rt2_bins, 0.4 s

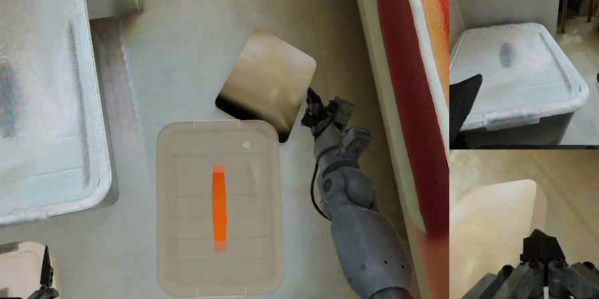R 572 -337 24, 85 2 -52, -26 -85 -45, 0. L 302 220 386, 96 -12 -26, -13 -99 -2, 101. Camera 230 -91 1258, 19 -3 -98, -15 -99 0

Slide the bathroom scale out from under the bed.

0 134 140 129 134 131 135 255 128 128 128 128 128 128 0
